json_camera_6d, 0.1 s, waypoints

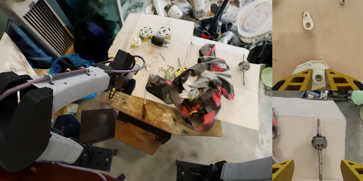R 470 -122 519, 23 -20 95, 96 23 -18, 58. L -36 -22 651, 22 9 97, 88 40 -23, 14. Camera 618, -8 -37 -92
{"right": {"position": [0.470, -0.122, 0.519], "rotation": [0.178, -0.952, -0.247, 0.957, 0.226, -0.183], "gripper": 0.058}, "left": {"position": [-0.036, -0.022, 0.651], "rotation": [0.413, -0.911, -0.009, 0.885, 0.403, -0.234], "gripper": 0.014}}

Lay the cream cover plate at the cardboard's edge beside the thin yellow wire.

{"right": {"position": [0.470, -0.122, 0.519], "rotation": [0.180, -0.951, -0.252, 0.957, 0.229, -0.180], "gripper": 0.059}, "left": {"position": [-0.032, -0.027, 0.651], "rotation": [0.415, -0.909, -0.046, 0.878, 0.413, -0.241], "gripper": 0.000}}
